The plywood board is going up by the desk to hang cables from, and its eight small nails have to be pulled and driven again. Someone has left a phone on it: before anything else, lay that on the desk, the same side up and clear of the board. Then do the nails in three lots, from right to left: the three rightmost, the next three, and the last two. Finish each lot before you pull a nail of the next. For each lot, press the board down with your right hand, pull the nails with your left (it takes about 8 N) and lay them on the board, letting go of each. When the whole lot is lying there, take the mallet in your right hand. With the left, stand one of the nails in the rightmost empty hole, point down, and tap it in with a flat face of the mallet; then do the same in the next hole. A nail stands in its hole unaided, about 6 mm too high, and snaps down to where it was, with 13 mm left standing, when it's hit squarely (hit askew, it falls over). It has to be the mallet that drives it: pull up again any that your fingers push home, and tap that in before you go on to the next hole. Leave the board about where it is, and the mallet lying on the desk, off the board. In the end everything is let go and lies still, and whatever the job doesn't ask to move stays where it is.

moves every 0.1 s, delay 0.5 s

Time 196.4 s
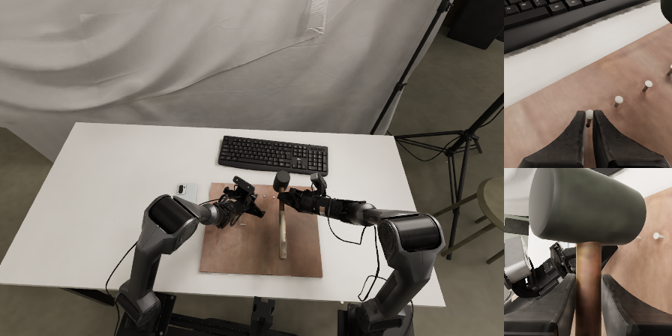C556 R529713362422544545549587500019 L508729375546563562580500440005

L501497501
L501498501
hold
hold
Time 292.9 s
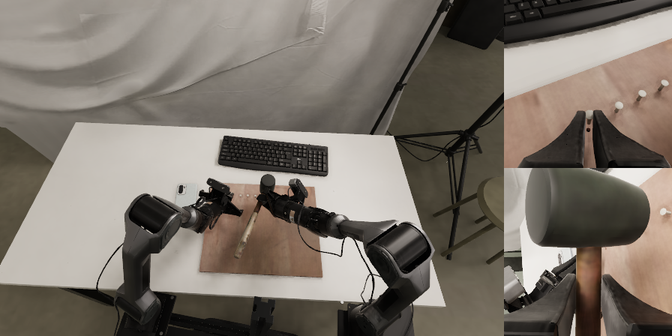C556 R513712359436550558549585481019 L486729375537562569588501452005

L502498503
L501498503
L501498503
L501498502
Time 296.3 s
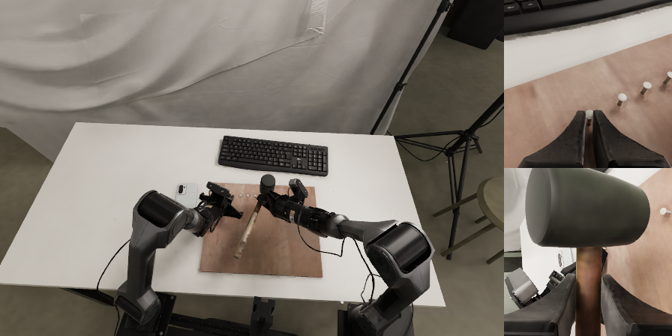C556 R513712359436550558549585480019 L487732375537560571588500453007

hold
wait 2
L499493497
L498485495
L497472494
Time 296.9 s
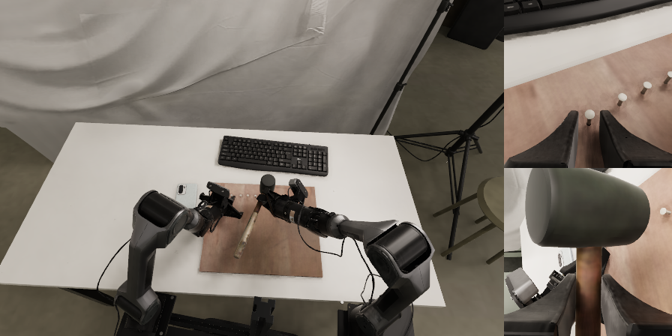C556 R513712359436550558549585480019 L487732375537560570588500453016

L496464492
L496474492
L482488500498496501500
L468498507498492502500
L464500510498491501500
L461499510498490501500
L459498510499489501500
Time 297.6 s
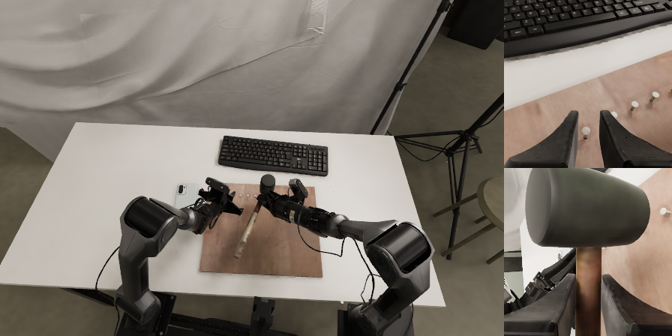C556 R513712359436550558549585480019 L487721375538558572588500453016

L462498508499490501500
R485500504501498500490 L463498507499491501500
R470500507502495501490 L462498506499490500500
R459498511503493501490 L460498506499490500500
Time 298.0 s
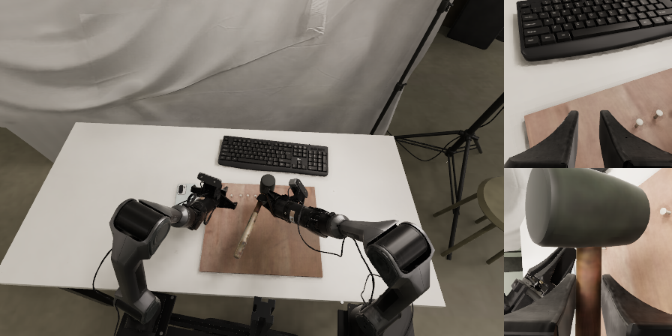C556 R513712359436550558549585480019 L478720380531559575592500462016

R453496509504493502490 L460498504499490500500
R453496507504493502490 L460498503499490500500
R453498505504492502490 L461498502499490500500
R456499504504493502490 L474499500499494500500
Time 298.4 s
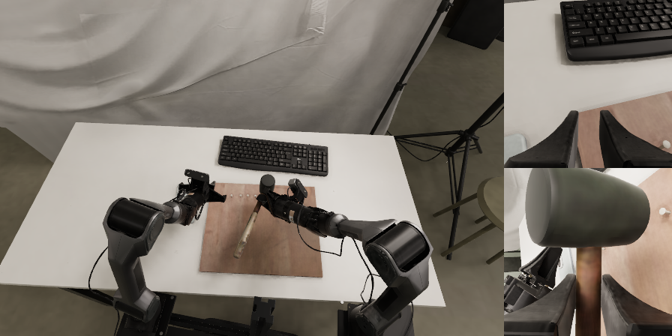C556 R511713361435551557550585481019 L466719384522558578596500472016

R461499502503494502490 L486499497499497500500
R467498500503495502490 L495500496
R472497500503496502490 L498500496
R476496500503496501490 L498500496
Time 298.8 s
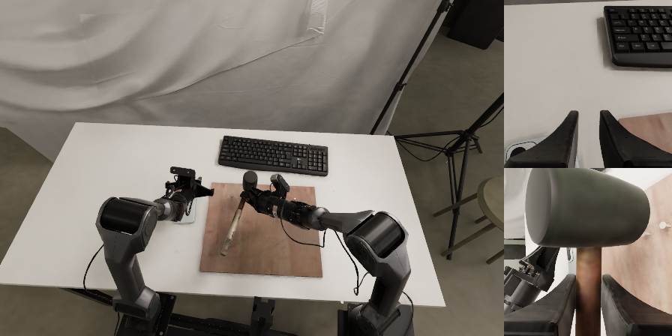C556 R494715364429548552549586488019 L452719388512558581599500485016

R481494501502497501490 L498500496
R488496500 L498501496
R494499500500499500490 L498501496
R497502499500500499490 L499501498
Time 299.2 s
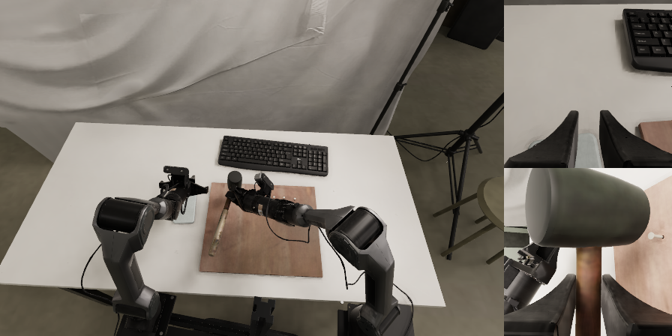C556 R485716365426546549549587492019 L450719388511558581599500487016

R498503499500500498490
R498503498
R498502498500499498490
R497499499
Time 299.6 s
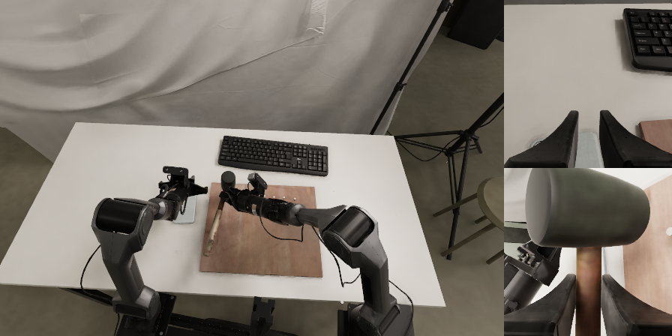C556 R482717365425546548549587493019 L450718387511558581599500487016

R497498499
R496496499
R496495499
R496494499
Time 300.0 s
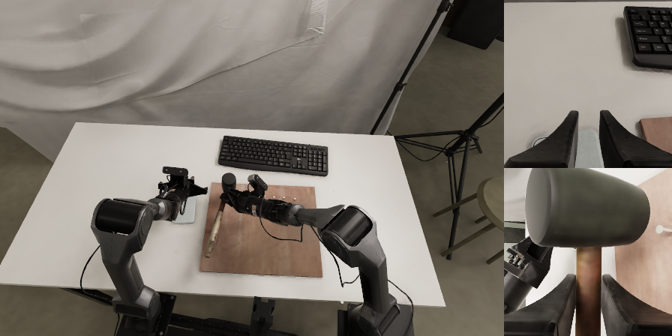C556 R483720365426548547551586491019 L450719387511559580599500487016

R496494500
R497495500
R498496500
R499497500
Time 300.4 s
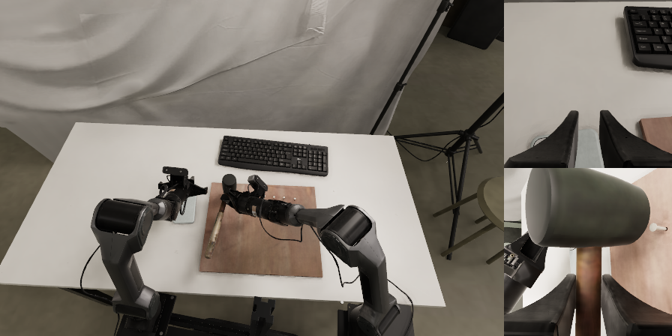C556 R483721365427549547551585490019 L450719387511559580599500487016

R500498500
R500498500
hold
hold
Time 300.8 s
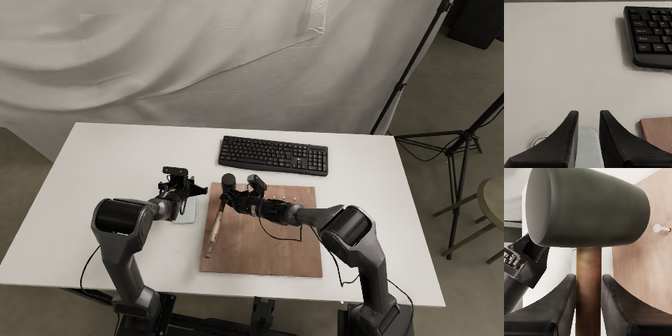C556 R482720365427549547551585491019 L450719387511559580599500487016

R500498500
hold
R505512498498501497490
R509526495495502494490
R514539492493502491490
R519549489491503489490
R522555488489503487490
R518545490491503489490
R522550488490503488490
R529563484487504485490
R535574480484505481490
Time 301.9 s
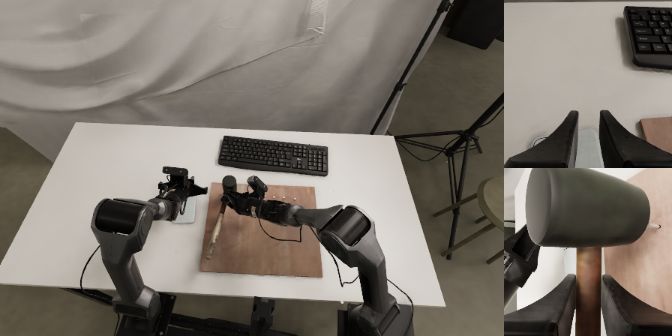C556 R485726363430555546556582487019 L450719387511559580599500487016

R534571480485505482490
R533567481485505484490
R532564481486505484490
R532564481486505484490
